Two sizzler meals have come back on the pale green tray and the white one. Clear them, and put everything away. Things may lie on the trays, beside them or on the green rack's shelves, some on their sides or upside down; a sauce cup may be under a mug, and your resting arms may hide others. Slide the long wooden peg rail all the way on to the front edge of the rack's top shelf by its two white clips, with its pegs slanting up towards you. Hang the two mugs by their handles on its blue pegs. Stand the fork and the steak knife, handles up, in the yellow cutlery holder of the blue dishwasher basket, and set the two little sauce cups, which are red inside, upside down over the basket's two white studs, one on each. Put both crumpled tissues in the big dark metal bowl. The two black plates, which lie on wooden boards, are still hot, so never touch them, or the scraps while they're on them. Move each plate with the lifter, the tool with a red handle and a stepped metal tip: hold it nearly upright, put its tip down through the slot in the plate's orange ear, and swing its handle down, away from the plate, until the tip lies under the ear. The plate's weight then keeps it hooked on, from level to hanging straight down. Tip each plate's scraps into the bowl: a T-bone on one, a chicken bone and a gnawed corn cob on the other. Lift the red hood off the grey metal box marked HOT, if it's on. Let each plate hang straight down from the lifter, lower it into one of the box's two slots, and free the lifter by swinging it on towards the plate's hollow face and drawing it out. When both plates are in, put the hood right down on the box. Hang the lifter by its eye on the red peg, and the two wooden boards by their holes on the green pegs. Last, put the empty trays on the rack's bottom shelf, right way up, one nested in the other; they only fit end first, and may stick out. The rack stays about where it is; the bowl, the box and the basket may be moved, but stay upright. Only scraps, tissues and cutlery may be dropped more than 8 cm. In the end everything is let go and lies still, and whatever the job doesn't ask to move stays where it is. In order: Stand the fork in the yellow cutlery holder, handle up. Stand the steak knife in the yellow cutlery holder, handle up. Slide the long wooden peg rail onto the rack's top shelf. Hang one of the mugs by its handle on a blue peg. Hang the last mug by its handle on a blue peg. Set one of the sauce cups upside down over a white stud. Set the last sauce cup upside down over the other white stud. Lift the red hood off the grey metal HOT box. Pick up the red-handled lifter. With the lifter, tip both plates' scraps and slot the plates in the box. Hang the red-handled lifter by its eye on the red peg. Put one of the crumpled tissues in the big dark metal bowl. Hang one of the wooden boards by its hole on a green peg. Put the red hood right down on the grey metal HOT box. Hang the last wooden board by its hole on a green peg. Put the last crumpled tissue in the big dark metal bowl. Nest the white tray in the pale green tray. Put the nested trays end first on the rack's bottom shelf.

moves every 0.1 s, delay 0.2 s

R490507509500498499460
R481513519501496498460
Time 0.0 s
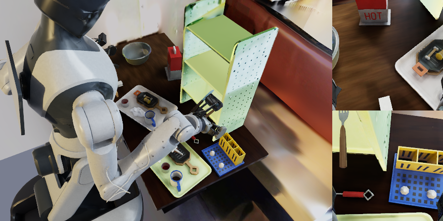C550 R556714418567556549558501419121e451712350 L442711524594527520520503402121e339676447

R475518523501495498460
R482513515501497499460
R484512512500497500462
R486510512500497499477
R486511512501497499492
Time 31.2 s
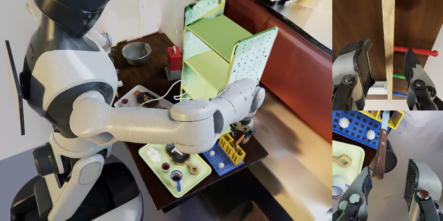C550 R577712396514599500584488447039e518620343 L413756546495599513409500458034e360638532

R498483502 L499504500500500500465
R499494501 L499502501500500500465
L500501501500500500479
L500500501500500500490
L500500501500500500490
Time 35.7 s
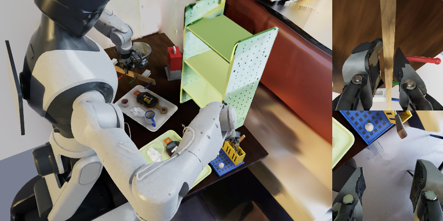C550 R560704386534590528594467492055e495635305 L449735525499600506448504414010e385631540

R487503513506491494500 L518473490498488503490
R486503513506491494500 L520471491498488502490
R485503514506491495500 L521472490498489502490
R486503515506491495500 L521472488498489502490e522482496
R485503516506491495500 L522471487499489501490e522480495
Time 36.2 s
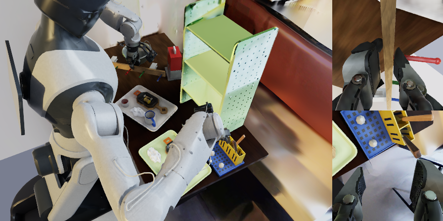C550 R553706392537583542590457505055e487651300 L458722519493600501468498405010e395626540

R490502510504495497500 L514482495500493501490
R490503511503495497500 L514482494499493501490
R489503515504493494500 L517477489498489502490
R484505518505491494500 L522472486499488501490
R488504512504494497500 L515481492500493501490e514483493
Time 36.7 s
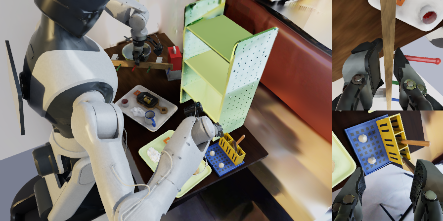C550 R548706399538575554584448513055e482658299 L466710513489599495486494401010e403619538

R486504516504493497500 L507492498e508485494
R483504525506489493500 L501499503
R484505520504491495500 L499500502
R483505519504492495500e501504502
R481502525506490493500e504503502 Le501491497
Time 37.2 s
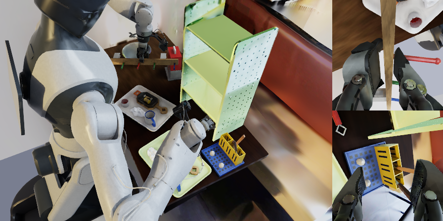C550 R541707409536566566576438521055e480660299 L471704510489599494494493400010e408614536

R482502523505492495500 Le502490496
R483501522505492494500
R480500527506490493500
R479502525505491494500
R480499526506492493500
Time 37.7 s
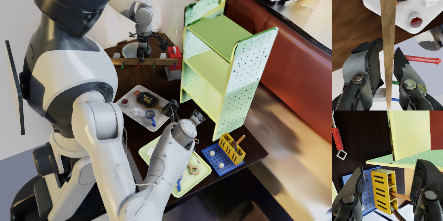C550 R532709421531555577564428526055e482661300 L471704510489599494495494400010e409611535

R478498528507492493500 Le502491496
R476498530507492494500 Le503490495
R475497530507492494500
R474497530507493494500
R474498529507493495500
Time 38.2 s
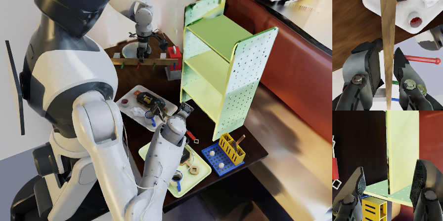C550 R521709434525544586549418528055e481672304 L471704510489599494494493400010e409609534

R484498519505495497500
R485498518504496497500
R481498522505496494500 Le502493496
R474498527507494495500 Le502492496
R484499518504496497500
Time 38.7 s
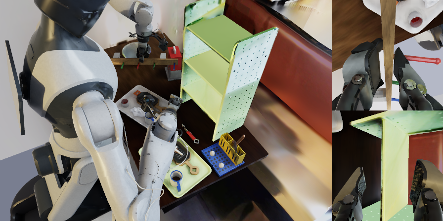C550 R510709445519534592538411525055e480683310 L471704510489599494494493400010e410609534

R484499517504497497500
R479498522505496495500
R473499526505495495500
R484498517504497497500
R483498517504497497500
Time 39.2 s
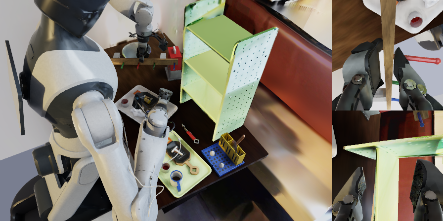C550 R499708456514525596528406521055e478691317 L471704510489599494494494400010e410607533

R479498522504497495500 Le502494497
R472497526505496495500 Le502494496
R483497517504498497500
R483498517503498498500
R479498522504497495500
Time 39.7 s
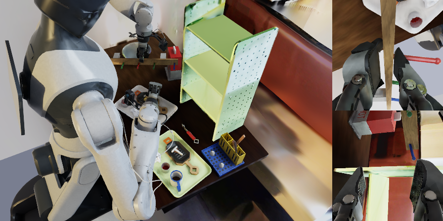C550 R488707466509517598519403516055e476698325 L471704510489599494494493400010e411605532

R473497526505496495500
R483498517503498497500
R483497517504498497500
R479498522504498495500
R473498526504497495500
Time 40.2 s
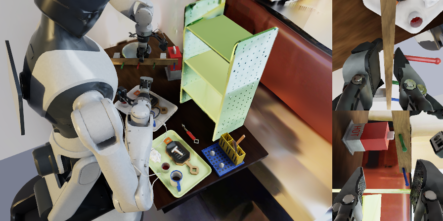C550 R478706475505511599511401510055e474704334 L471704510489599494494494400010e411605532

R483497517503498498500
R484497518503498498500 Le502495497
R480498524504498495500e509504525 Le502494497
R476497526504497495500e512503528
R484498518503497496500
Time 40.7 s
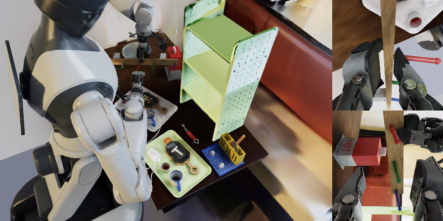C550 R468705485502505600503400505055e473707343 L471704510489599494494493400010e411605532

R490497516502499498500
R492499517501499498500
R491498516e512498520
R494499514502500498500e515496517
R494498511502499497500
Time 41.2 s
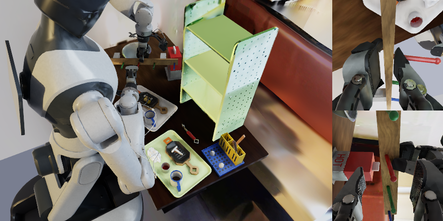C550 R460705494498501600498400501055e475709353 L471704510489599494494494400010e411604531

R496500509
R497499507
R497499507e510496510
R497499507501500499500e513495510
R497499507
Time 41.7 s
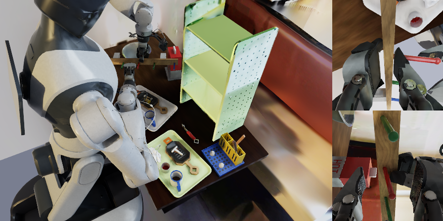C550 R458704499498500600497400500055e479708359 L471704510489599494494494400010e411604531

R498500505
R499499503
Re505498503
Re505498502
hold
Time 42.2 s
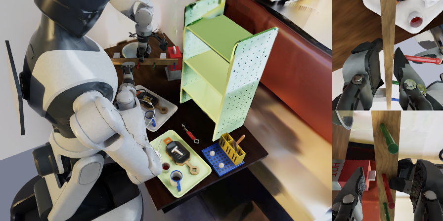C550 R456704501497499600496400499055e481707362 L471704510489599494494494400010e411604531

R502501500
R502501500
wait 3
R500501510499500500500
R499502518497500501500
R498500519
R498498516499500501500
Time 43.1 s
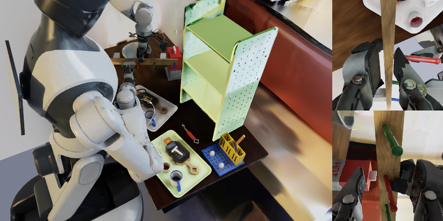C550 R457705503497501600496400501055e482707364 L471704510489599494494494400010e411604531

R499499511
R500498509
R500499509e504497510
R500499509e504497510
R499498508
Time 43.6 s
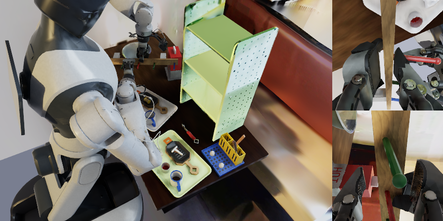C550 R456706509497503600497400503055e481707371 L471704510489599494494494400010e411604531

R499499508
R498499508
R498499505500500501460
R499498502500500501460
R500499500500500500460
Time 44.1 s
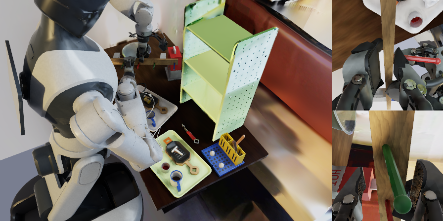C550 R456706513498503600497400503049e482706374 L471704510489599494494494400010e411604531

R500500500500500500465
R500500500500500500465
R500500500500500500465
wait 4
L501500500500500500524
L501500500500500500524
L500500500500500500519
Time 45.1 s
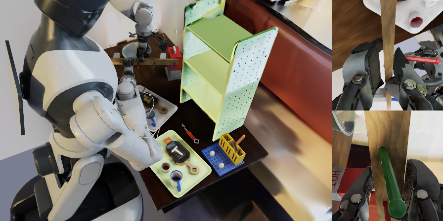C550 R456705513498503600497400502036e481706375 L471704510489599494495494400012e411604531

hold
hold
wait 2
L501491501
L502481501
L505475502
